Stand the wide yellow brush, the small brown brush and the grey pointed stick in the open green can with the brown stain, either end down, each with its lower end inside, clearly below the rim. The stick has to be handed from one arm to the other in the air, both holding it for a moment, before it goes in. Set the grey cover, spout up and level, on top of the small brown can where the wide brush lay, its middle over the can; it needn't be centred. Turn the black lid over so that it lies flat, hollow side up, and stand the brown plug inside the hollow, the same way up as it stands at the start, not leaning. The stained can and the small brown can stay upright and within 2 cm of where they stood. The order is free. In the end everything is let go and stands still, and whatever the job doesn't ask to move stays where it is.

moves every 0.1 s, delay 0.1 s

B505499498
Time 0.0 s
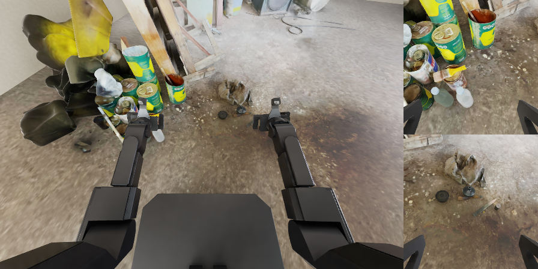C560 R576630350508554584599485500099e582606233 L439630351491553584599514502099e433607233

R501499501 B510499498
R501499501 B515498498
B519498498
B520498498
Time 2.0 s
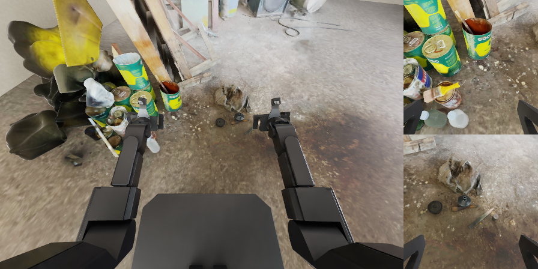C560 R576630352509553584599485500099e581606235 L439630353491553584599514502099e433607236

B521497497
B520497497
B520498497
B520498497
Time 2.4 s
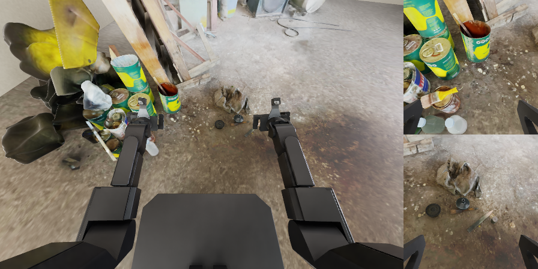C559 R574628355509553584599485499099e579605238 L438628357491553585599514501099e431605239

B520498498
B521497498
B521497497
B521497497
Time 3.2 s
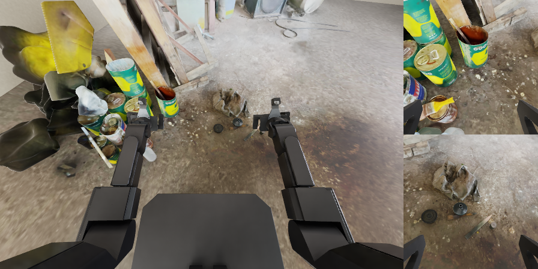C560 R576630357509553584599485499099e581607239 L440630359492553585599514501099e433607241

B520497498
B520498498
B521498497
B521498497
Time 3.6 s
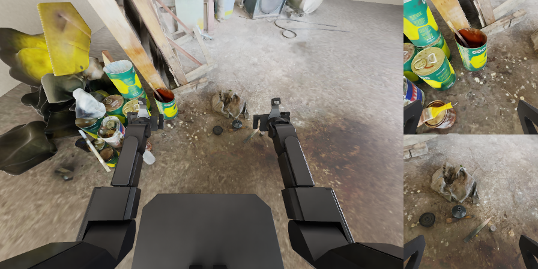C560 R576630352508553584599485500099e582606234 L439630352491553584599514502099e434607234

B521497497
B521497497
B521497497
B520497497
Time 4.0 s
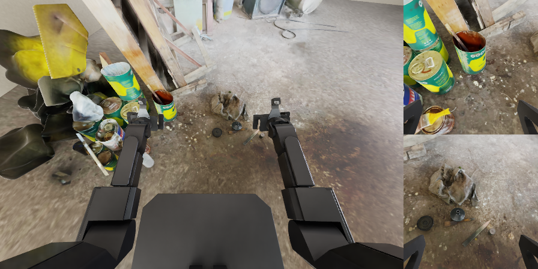C559 R576628352508553584599485500099e582605234 L440628352491553584599514502099e434605234

B520497497
B520497498
B520497498
B521498497
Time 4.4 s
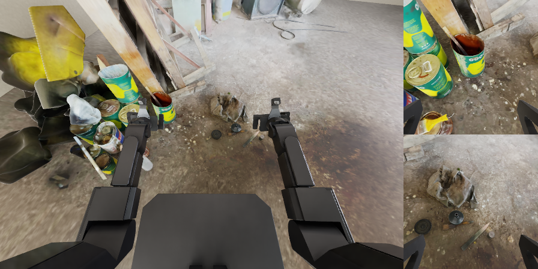C560 R576628352508554584599485500099e582605234 L439628352491553584599514502099e434605234

B521498497
B521498497
B521497497
B521497497
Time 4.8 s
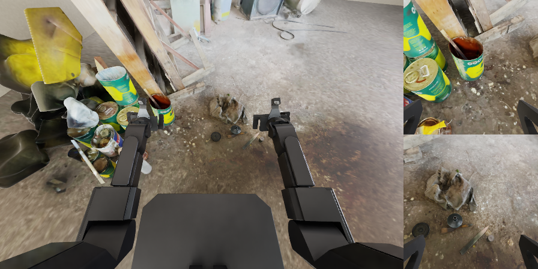C560 R574627351508554584599485500099e581604233 L438627351491553584599514502099e432604234

B521497497
B520497497
B520497498
B520497498
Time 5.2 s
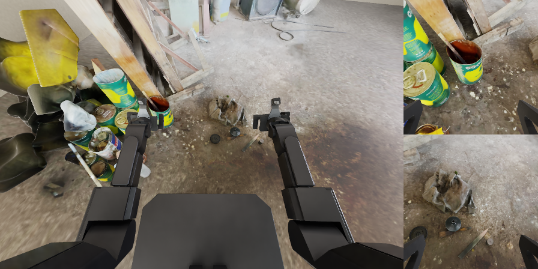C559 R579626349509554584599485499099e584603231 L442626350491553585599514502099e436603232

B520498497
B521498497
B521498497
B521497497
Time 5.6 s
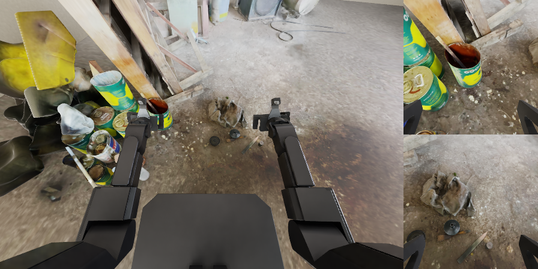C559 R574628353508554584599485500099e580605235 L437628353491553585599514502099e431605235

B521497497
B521497497
B520497498
B520497497
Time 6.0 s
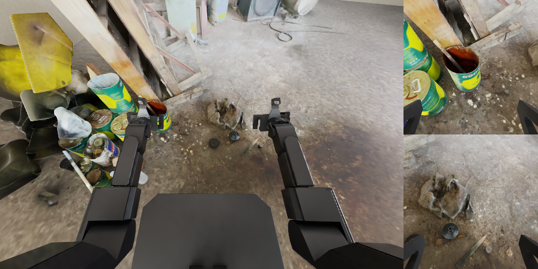C560 R577630353509554584599485499099e582607235 L440630355492553585599514501099e433607237

B520497497
B520498497
B521498497
B521498497
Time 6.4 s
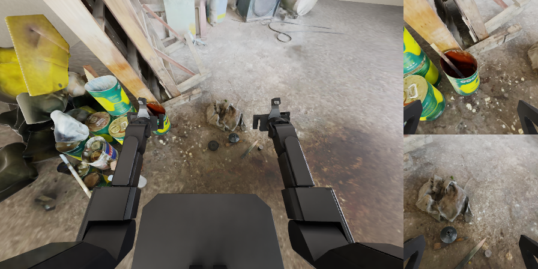C560 R577629353508554584599485500099e583606235 L441629353491553584599514502099e435606235

B521497498
B521497498
B521497497
B520497497
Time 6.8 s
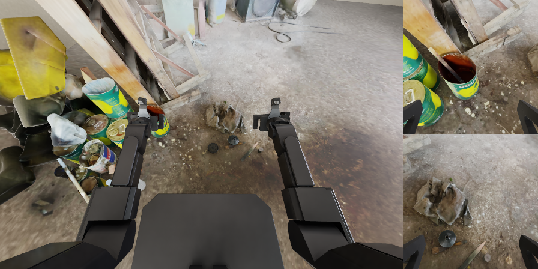C560 R577628352508554584599485500099e584605234 L441628352491553584599514502099e435605234

B520497497
B520497497
B520498498
B521498498
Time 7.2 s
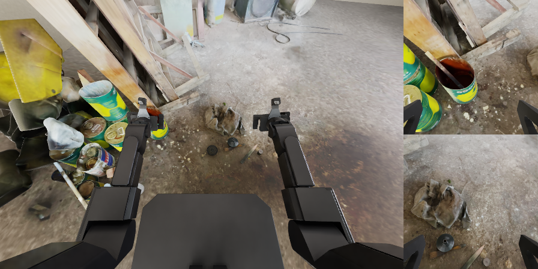C560 R575628352509554584599485499099e581604234 L439628353491553585599514502099e432605235

B521498497
B521497497
B521497497
B521497497
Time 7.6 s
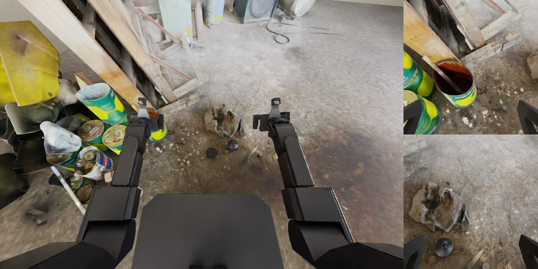C560 R576628351509554584599485499099e581605233 L439628352491553585599514502099e433605234

B521497497
B520497497
B520497497
B520498497
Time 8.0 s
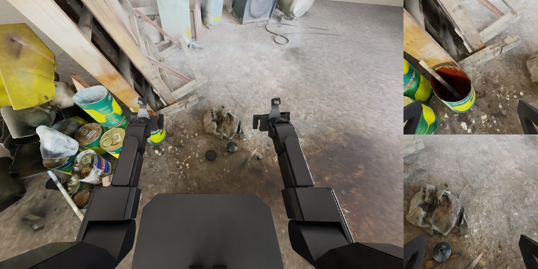C560 R573631353508554584599485500099e580607236 L437631353491553584599514502099e431608235

B520498498
B521498498
B521497497
B521497497
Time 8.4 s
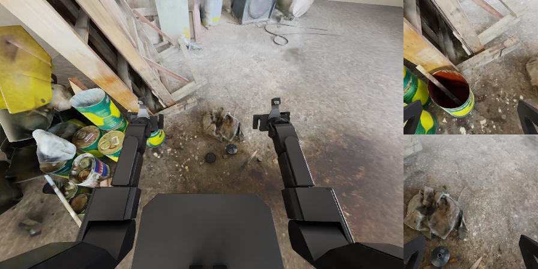C560 R579629353508554584599485500099e586606235 L443630353490553584599514503099e438607235

B521497497
B521497497
B521498497
B521498497
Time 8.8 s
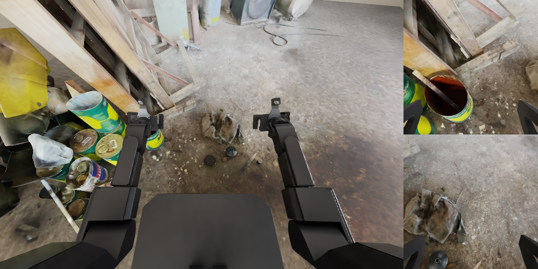C560 R577629352508554584599485500099e583605235 L440629353491553584599514502099e434606235

B520498497
B520497498
B520497498
B520497497
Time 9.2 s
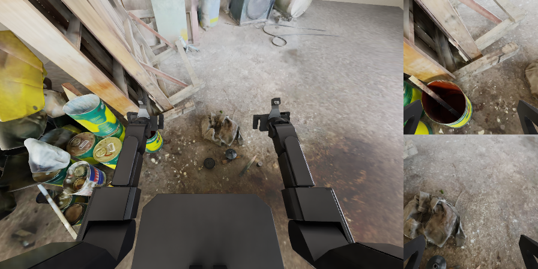C559 R578629354508554584599485501099e585606237 L442629353490553584599514503099e437606236

B521497497
B521497497
B521497497
B521498497
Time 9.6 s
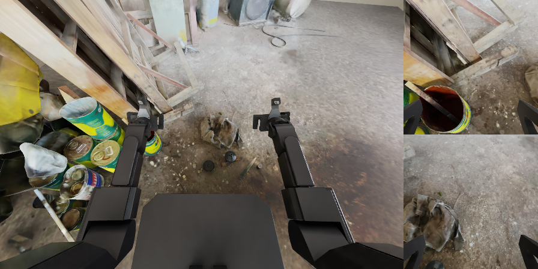C560 R573630351507554584599485502099e581607233 L436630349489553584599514504099e432607231

B521498498
B521498498
B520498497
B520497497
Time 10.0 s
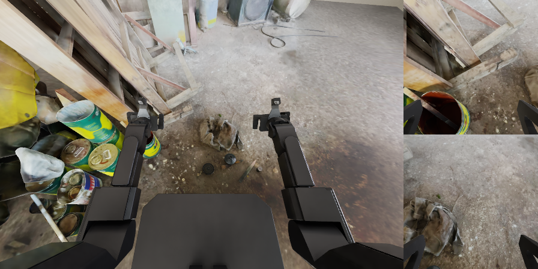C559 R574629354509553584599485499099e580605236 L438629355491553585599514502099e431606237

B520497497
B520497497
B521497497
B521497497
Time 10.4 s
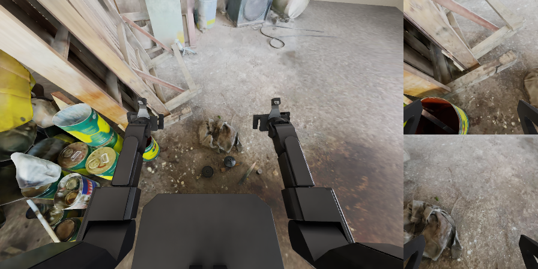C560 R576630352509553584599485499099e581607235 L439630354491553585599514501099e433607236

B521497498
B521498498
B521498497
B521498497
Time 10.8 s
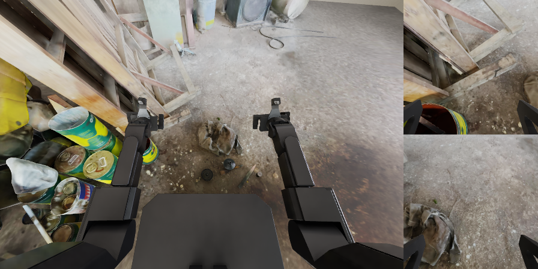C560 R575630350508553584599485500099e582607233 L439630350491553584599514502099e433607233

B516498498
B511498499
B506499499
hold
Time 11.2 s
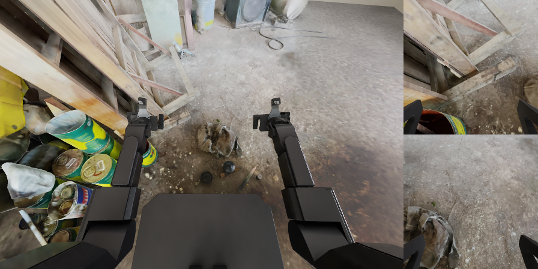C560 R575627349509553584599485499099e580604231 L438628350491553585599514502099e432605232

hold
hold
hold
R500504497500498500460 L497504495498502501460
R500507495500496500460 L493507489497503501460
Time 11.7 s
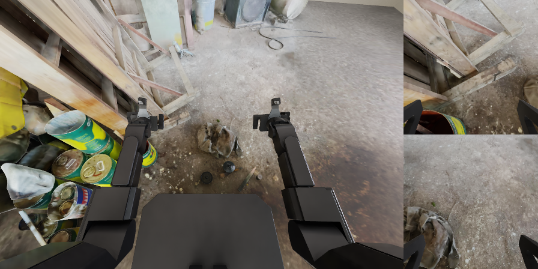C560 R574627349508553585599485500086e581604230 L439628350492553584599514500085e430605231

R502515490499493501474 L484512479495505503466
R505524484498491500495 L477519469492506505486
R507527481497492499500 L474519469491505505500
R504527482496491500500 L476516470492506505500
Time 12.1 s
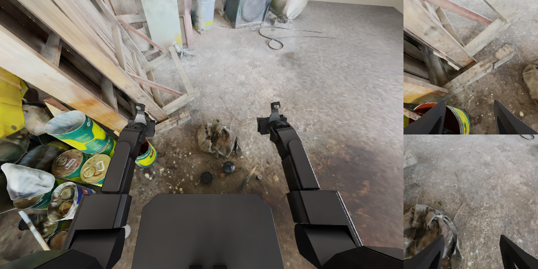C560 R574631346499552585599486510058e584603228 L435632342497559581598517492050e425603227

R501525483497489500500 L478514471493507505500
R504527482498488500500 L474517468492506505500
R505523485497493500500 L480513477494504504500
R505524484496494499500 L481512478494504504500
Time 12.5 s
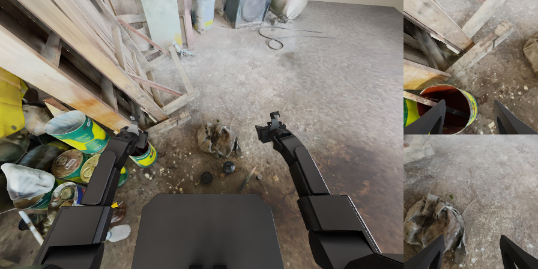C560 R573639341486553584596488524059e591601225 L428638332501567575596520480050e416599219

R499523484498490500500 L482514475493506504500
R503528480497488500500 L475519467491507506500
R507524483496493499500 L479514475493504504500
R506523484497494499500 L481513477493504503500
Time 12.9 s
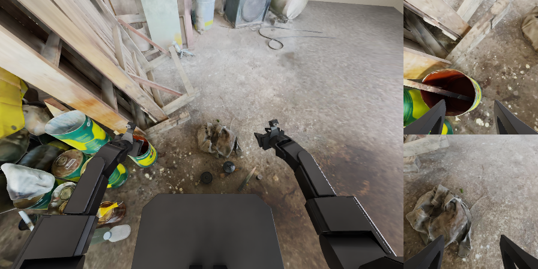C560 R574647336474554580592489537059e597598225 L422643322504573568592523470050e407595214

R499523483499490501500 L481516474493506503500
R503530479497488500500 L473521465491507506500
R508523485496493498500 L478518473492504505500
R508521487497494498500 L482516475492504503500
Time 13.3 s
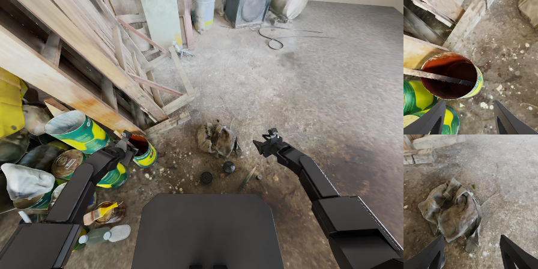C560 R572654331463553576587492548059e600596225 L416647315506578562589525461050e402590211

R501521486499490499500 L482517473492506503500
R504528483497488498500 L474522465490507506500
R508518490497493498500 L480518472492504505500
R508516492498493499500 L482516474493504504500
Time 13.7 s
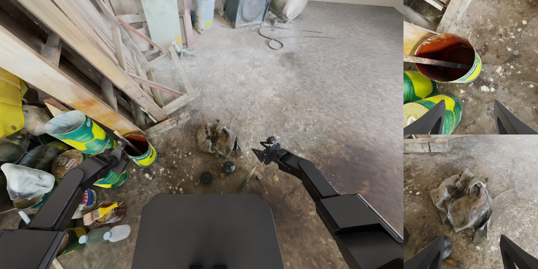C560 R572663324453555569580493559059e604594228 L410653305507584553584524451050e395585208

R502518490500490500500 L482517471492507504500
R505526487498489498500 L473522463489508506500
R508519490497493498500 L478517473492504505500
R506519494497493498500 L481516474492504504500
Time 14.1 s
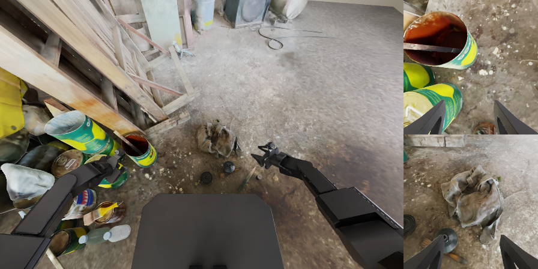C560 R570669320444554563572494569059e605592233 L405658297508588546578523442050e391580207

R501520496499490499500 L482518470491506504500
R500526496498489499500 L473521463489507506500
R501520496498493499500 L478516472492505505500
R497523497497494499500 L480515473493505505500
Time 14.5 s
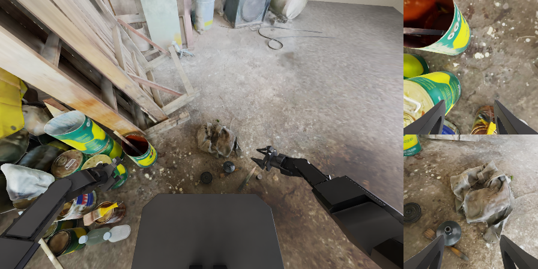C560 R572676318437555555563494578059e603590246 L399664287507593536572521434050e387576207

R486525498498490501500 L480517469492506504500
R484529502497489501500 L475520462489507505500
R491521502496494499500 L478515471491504505500
R495513496495493498500 L479502473492505505500
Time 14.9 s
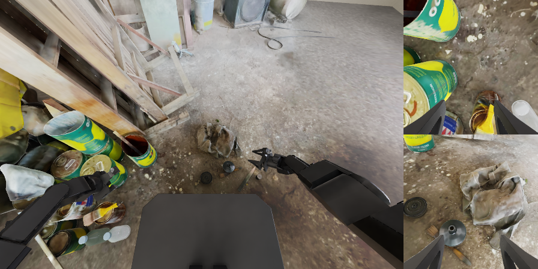C560 R566682320428552547552495585059e596588261 L393669278505596528565517426050e384573207

R500512493496495498500e488501517 L487501481495504503500
R500509498e497507506 L489504488497502502500
R502514497 L498510497
R497511501 L499511499
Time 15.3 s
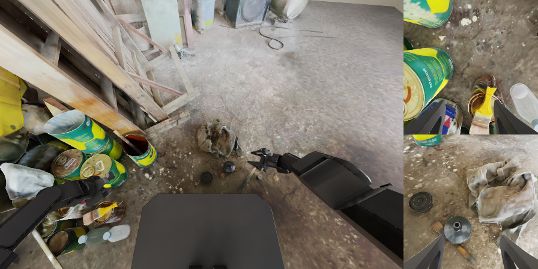C560 R567684318427554542549497587059e591587269 L390668274504597523562516423050e382570206

R493506502499494500500 L492503487496503502500
R493506502500494500500 L491503487496503502500
R495506506501497500500 L491504491498502502500
R496508503 L495508498
